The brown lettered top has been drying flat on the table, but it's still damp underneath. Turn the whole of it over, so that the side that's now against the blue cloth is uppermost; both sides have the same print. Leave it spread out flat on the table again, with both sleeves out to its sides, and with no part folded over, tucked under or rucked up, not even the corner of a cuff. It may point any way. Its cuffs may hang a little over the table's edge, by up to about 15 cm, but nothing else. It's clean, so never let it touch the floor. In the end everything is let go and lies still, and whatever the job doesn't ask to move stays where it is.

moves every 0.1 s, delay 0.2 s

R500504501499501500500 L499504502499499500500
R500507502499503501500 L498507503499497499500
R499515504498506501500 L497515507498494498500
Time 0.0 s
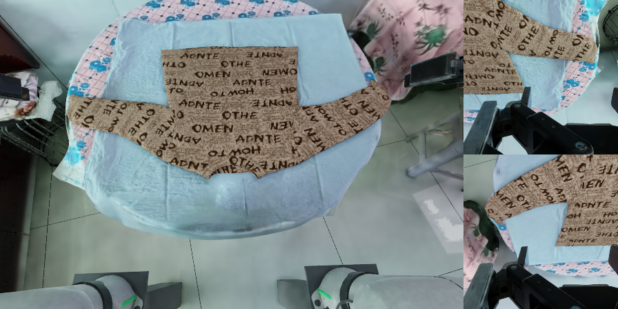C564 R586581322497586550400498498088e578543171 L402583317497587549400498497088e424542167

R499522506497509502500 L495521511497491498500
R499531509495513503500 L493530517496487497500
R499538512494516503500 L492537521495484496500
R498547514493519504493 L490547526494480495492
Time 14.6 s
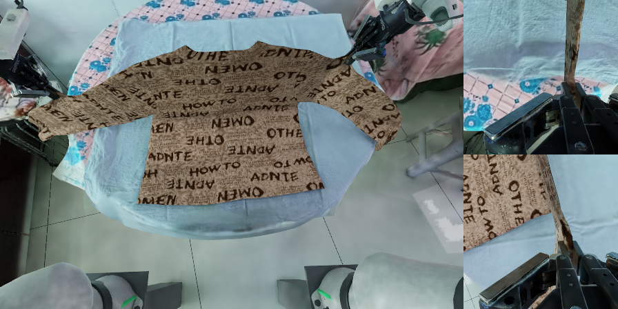C564 R575615372462592504513501599010e580519257 L378635359531595502511498401009e405523258

R497514535 L496517534502497500491
R497516537501502499491 L496518534502497500491
R497517538501502498491 L496519536501497500491
R497519543501503497491 L496520539501497501491
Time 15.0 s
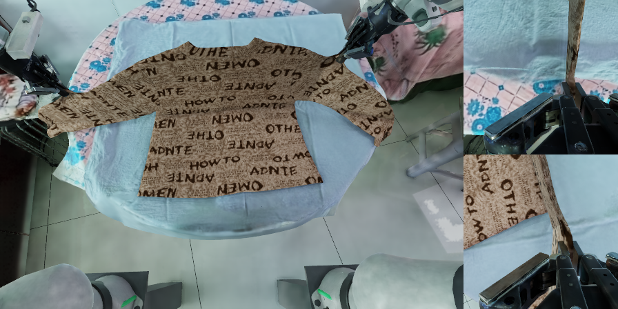C564 R574622382463593505516501599010e583523266 L378641367531595503513499401009e402527266

R497514535501502498491 L495516533501497501491
R497518536500503497491 L495517532501496502491
R498520537500504496491 L495517531501496502491
R498524540500505495491 L495519532501495503491
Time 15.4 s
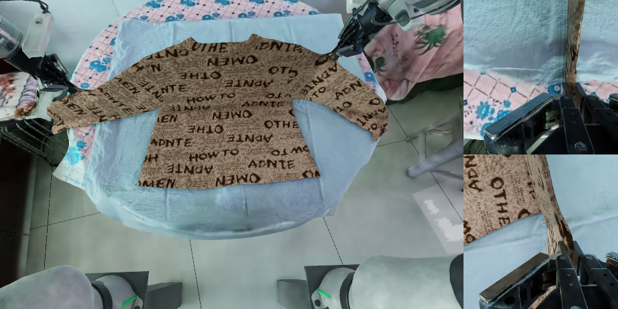C564 R574629391466594506519501598010e586528274 L378648375530595503514499401009e399532273

R499522531500503496491 L495515526501496503491
R501530530499503495491 L495519523500495504491
R502536529497504494491 L495523521499495505491
R503543531496505492491 L495528520498494506491
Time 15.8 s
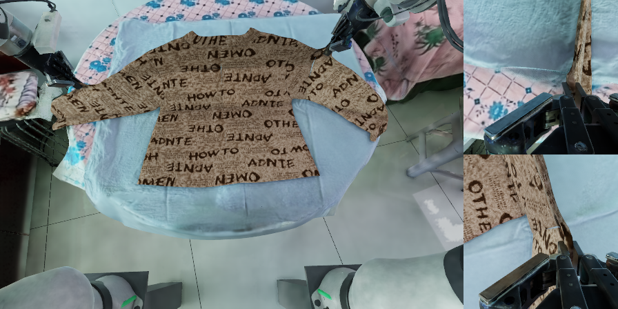C564 R573633401469595509524499597010e586533282 L378651383528596505519500402009e398537278

R504540523496504494491 L495525515498496505491
R504545523496504493491 L494526515498495505491
R503544525496504493491 L493524516499494505491
R501537530497504491491 L493522518499493506491
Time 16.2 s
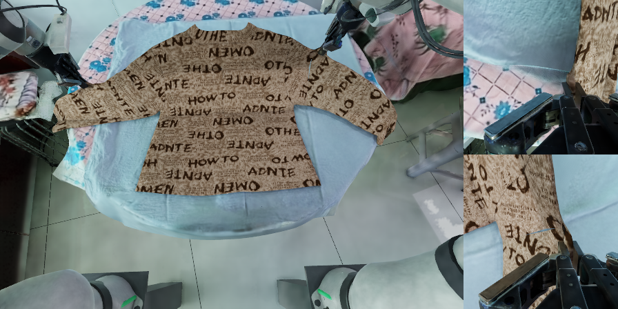C564 R573642409475597508530500596010e585540290 L378657388524597505523499403009e398541283

R500535533498503490491 L492523519499493507491
R501535533498503490491 L491524520498493508491
R501529529498502491491 L491521519499494507491
R502529527497502491491 L491520519499495507491
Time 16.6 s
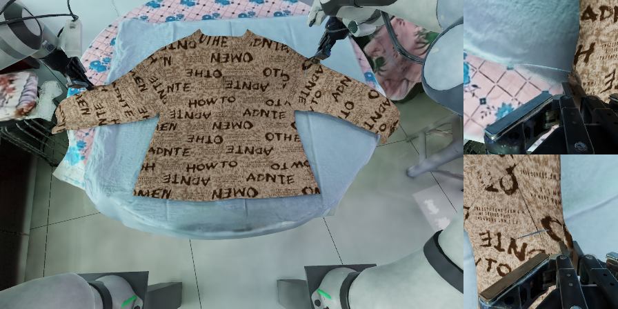C564 R573655416482598505534501594010e583550299 L378664392518598504528499404009e400545287

R503526525497501491491 L491518518499496507491
R503524524498501492491 L490516517499496507491
R503515520499501493491 L490511513500497505491
R504512518499501494491 L490510512500497505491
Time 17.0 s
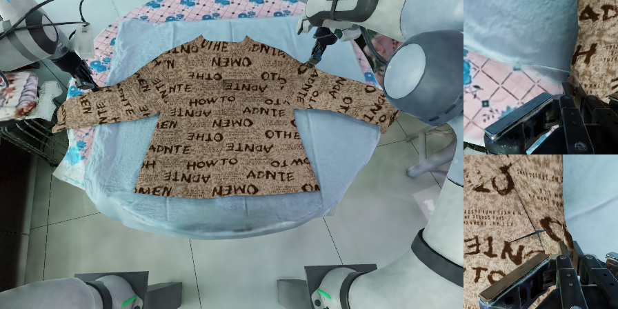C564 R572665421488599503536502593010e581560305 L378670395512599502532498405009e402550292

R504511515499501494491 L490508510500498504491
R504512513499500493491 L489507509500498504491
R504513512500499493491 L489506509500498504491
R504514511500499493491 L489506508500498504491
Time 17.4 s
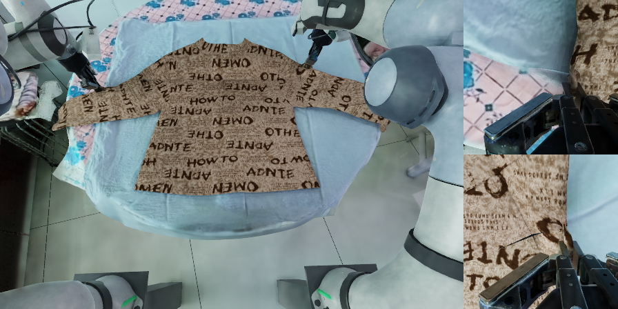C564 R572670425491600501538502593010e579568309 L378673398507600501533498406009e403554295

R504514510500499494491 L489505507500498503491
R504515509500498494491 L489504506500498503491
R504515509500498494491 L489504506500498503491
R503515508499498494491 L489504506500498503491
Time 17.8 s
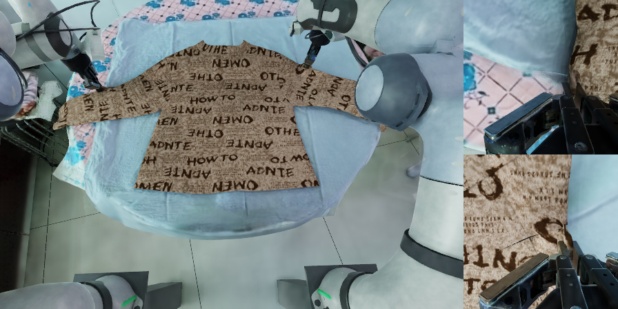C564 R572671427494600501539502592010e577573310 L378675399505600500534499406009e404556296

R503513506499498495491 L488503505500498503491
R503510505499497495491 L488502504
R503508504500497495491 L488501503
R503507503500497495491 L488500503
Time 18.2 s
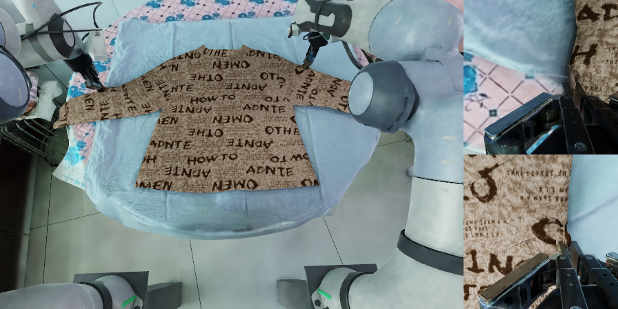C564 R573674428495600500540502591010e577577312 L378676400503600500534499406009e405557297

R503506502500497495491 L488499502
R503506502500496496491 L489500502
R503506502500496496491 L489500501
R503506502500496496491 L489500501
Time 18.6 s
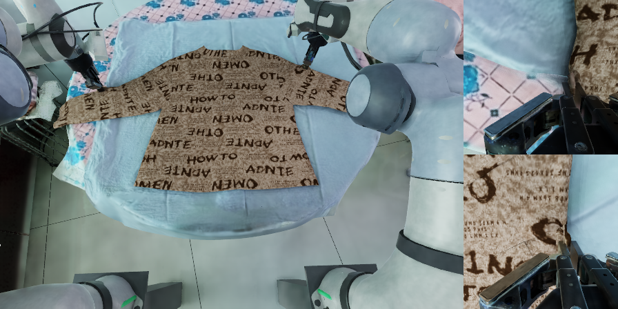C564 R573674429496600500541502591009e577579312 L378677401503600500534499406009e405557297

R503506502500496496491 L489500501
R503506501500496496491 L489500501
R503505501500496496491 L489499501
R503505501500496496491 L489499501
R503504501500496496514 L489498501500498501514
R503504501500496496511 L489497501500498501511
R503497501500496496528 L489491500500498501527
R500490501500497497517 L493486500500498500517
R495471502500496498531 L501471500500499499529
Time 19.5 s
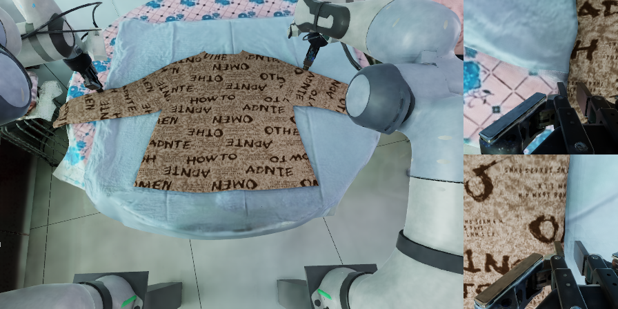C564 R574675429497600500541501591020e577579312 L376676401501600500535500406021e405558297

R493454501500496498518 L505457498499499498517
R496442489500496498524 L509445488499499498523
R499436476499496498511 L511439479499499499511
R503443461498496498511 L513446468499499499512
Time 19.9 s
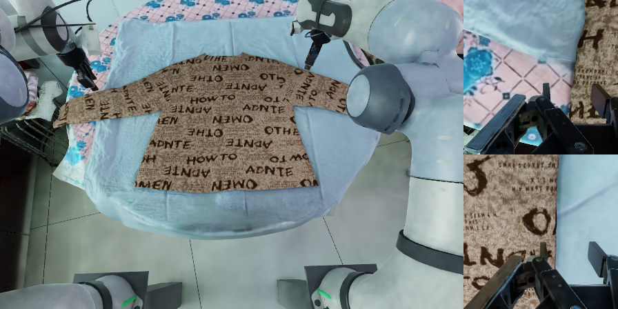C564 R576671430498600502541499591052e577577311 L374670403500600501535501406051e405556296

R506453448496496499500 L516456458
R508462443496496499500 L518466452
R509468441497496500500 L519472449
R510471440498496501500 L519473449
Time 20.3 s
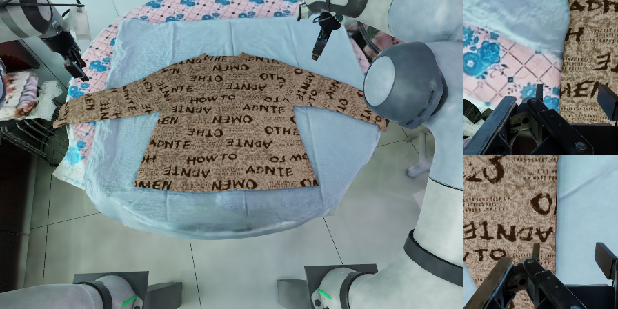C564 R578656425500600502541498591064e577563307 L375656399500600502536502407064e406547290

R510472440499496501500 L519473450
R505478452499496501500 L517479461
R504477452499496501506 L517479462500500499505
R505476452500496502506 L517479461501500499505
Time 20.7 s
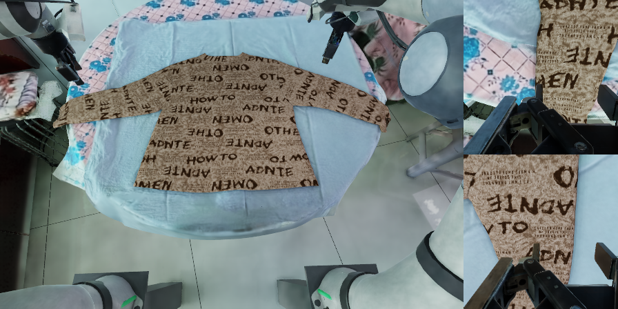C564 R583649413501600501541499591064e578549298 L377649389501600500536500407064e408538282

R507473449500496502505 L517477458501500500505
R505477458500496502500 L515481465
R505475455500497502500 L516478464
R505475454500497502500 L517477462
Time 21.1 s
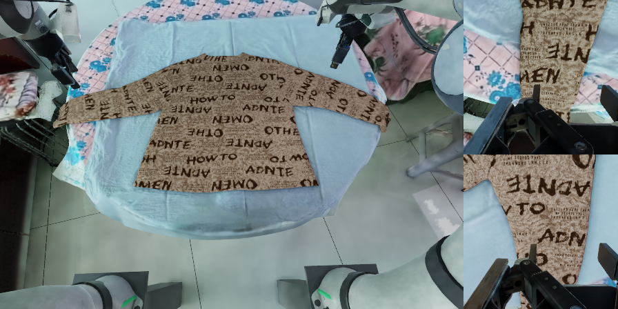C564 R587644403501600500540500591070e579539290 L379644381500600499536499407070e410531275

R506473450501497502500 L518475459
R503478459501497502500 L516480465
R504476457501497503506 L517478463501500499505
R505475454501497503506 L517478461501500499505
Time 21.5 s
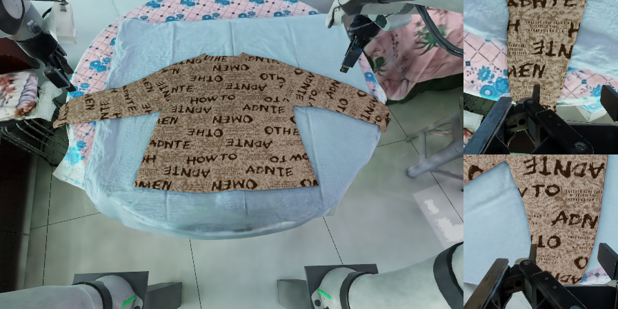C564 R590639393502600499541500591070e579532282 L381639374500600499536499407070e411526268

R507474451501497503505 L518476457500500499505
R504478460501497503500 L516480464
R503477458501497503500 L517478462
R503476456501497503500 L518477460
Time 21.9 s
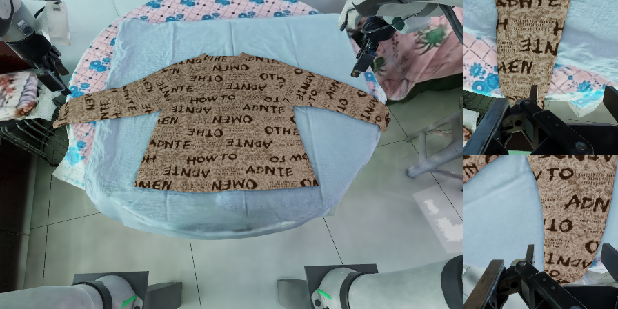C564 R594634385502600499540500591075e579526274 L383634368500600500536500407075e413523261

R505475451501497503500 L519475456
R503479459501497503500 L517480463
R504477456500497503506 L517479461501500500505
R504476454500496503506 L517478460501500500505
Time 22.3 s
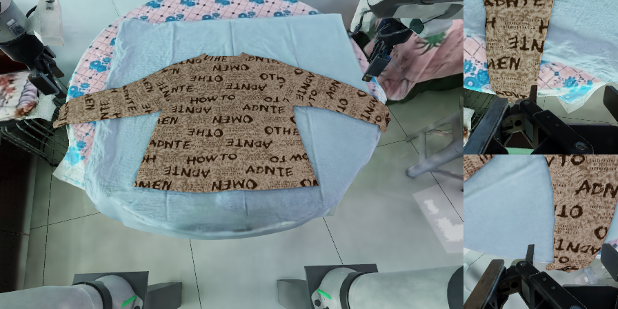C564 R598628375503600500541499591075e579521263 L385628359500600499536499407075e414519252

R506474449500496503505 L519476456
R503479458500497503500 L517480463
R503477455500497503500 L517479462
R503477453500497503500 L518478460
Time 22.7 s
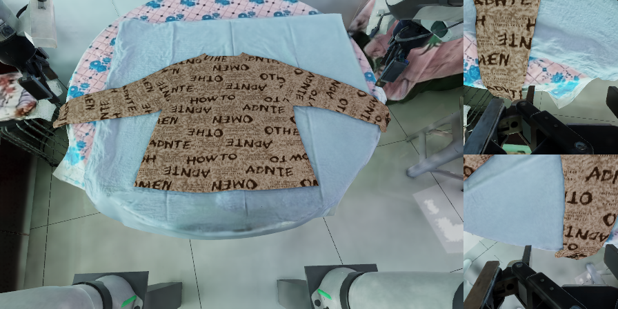C564 R601623366502600500540499591081e579518254 L387623352500600500536500407080e416517242

R506475449500496503500 L519477457
R503479458500496502500 L517481465
R504478456500496502505 L517480463501501500505
R504478453500496502505 L518479461500501500505
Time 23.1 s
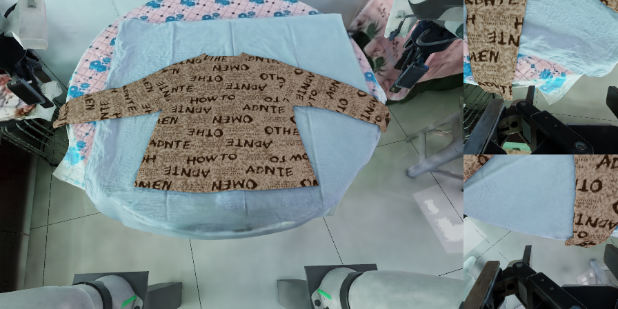C564 R605617356502600500541499591081e578516244 L389617344500600500536499407080e417515233

R506477450500496502505 L519478459500500500505
R503481458500496502500 L517482466
R502481460500496502500 L517483467
R500483463500496502500 L516485469
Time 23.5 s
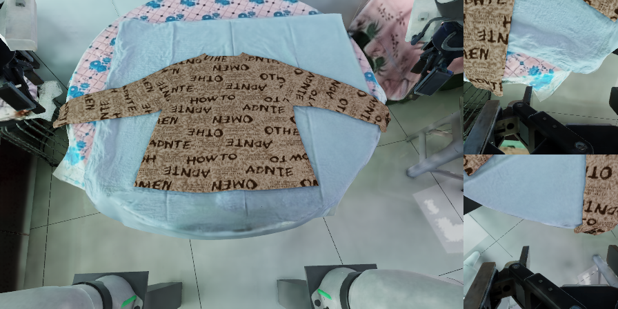C564 R609612347502600500541499591085e577515235 L391612337501600499536499407085e418515224

R500485465500496503500 L515487470
R500486468500496503500 L515488472
R499488471500496503500 L514489474
R497490475500496502500 L513491477
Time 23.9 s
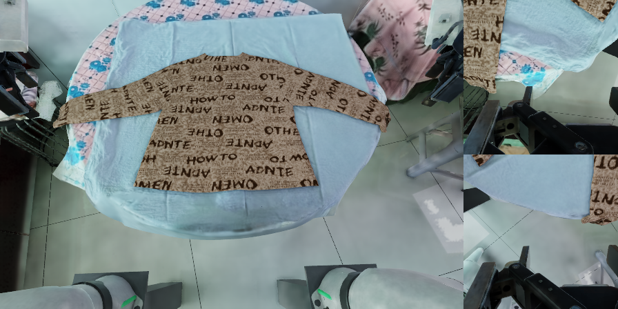C564 R611608339502600500541499591085e576515227 L393607331501600499537499407085e419516217

R496492477500496502500 L512492480
R495493479500496502500 L511494481
R495493479500495503500 L511494482
R495493479501495503500 L511494482
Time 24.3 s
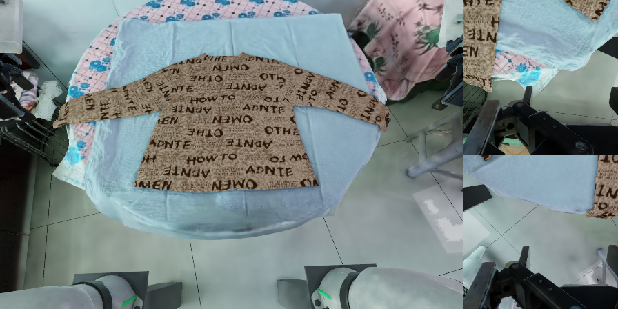C564 R613606335502600500541499591085e575516223 L394605328501600499537499407085e420516213

R496492479501495503500 L511494482
R495493481501496503500 L510495483
R493495484500496503500 L509496485
R492496486500496502500 L509497486
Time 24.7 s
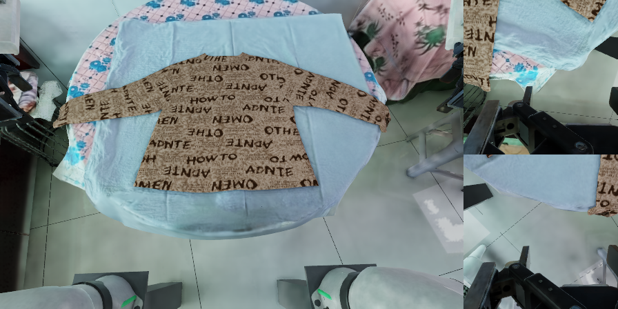C564 R614604333502600500541499591085e575516221 L395604326502600499537499407085e420517211

R492497488500496502500 L509498487
R492497489500496502500 L509499488
R492497489500496503500 L509499488
R492497490500496502500 L507498489
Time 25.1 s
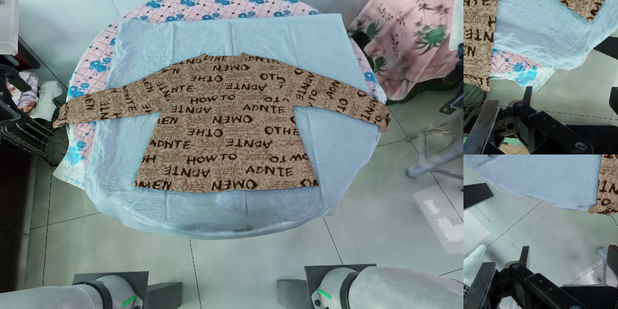C564 R614604332502600500541499591085e575516219 L395603325502600499537499407085e421517209

R493498493501497502500 L504498492
R494499497 L501498495
R495500500 L498499498
R496501502 L498500501
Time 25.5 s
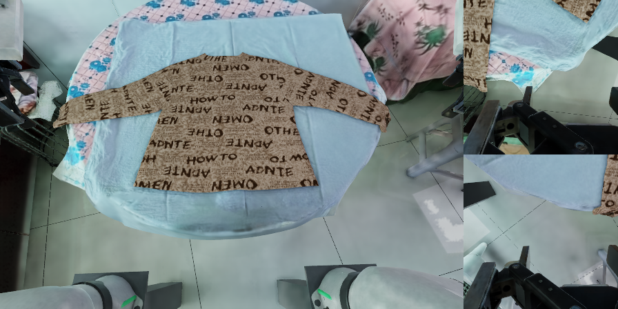C564 R613603329502600500538500592085e574517217 L397603322501600500536500407085e421518206

R497501504 L498501503
R498501504 L499501503
R499501504 L500501503
R500501503 L500501503
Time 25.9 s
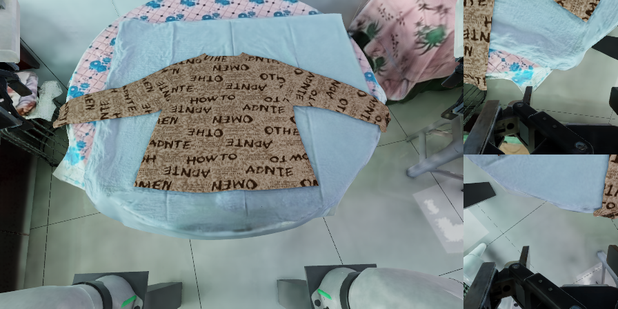C564 R612603328501600500537500593085e574517215 L397603321500600500537500407085e422518205

R500501503 L500501503
R500501503 L499501503
R500501503 L499501503
R500500503 L499501503
R501500503 L499501503
R501500503 L499501503
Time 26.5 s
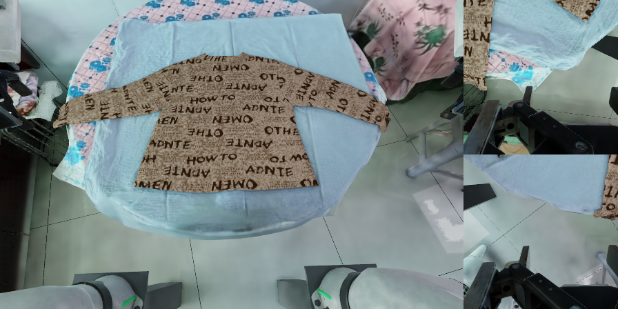C564 R612603328500600500538500593085e574517215 L397603321500600500536500407085e422518205

R501500503 L499500503
R501500503 L499498503
R501499503 L499498503
R501499502 L500498502
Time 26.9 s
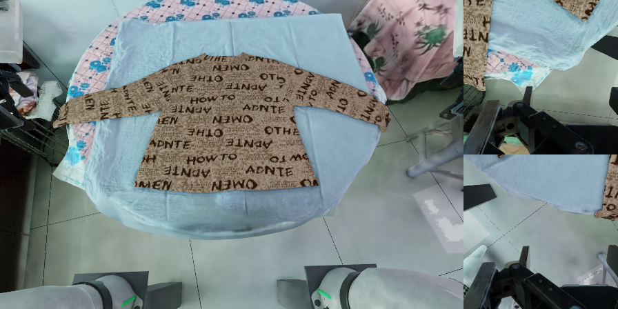C564 R612603328500600500538500593085e575517216 L397603321500600499537499407085e422518206

hold
hold
hold
hold
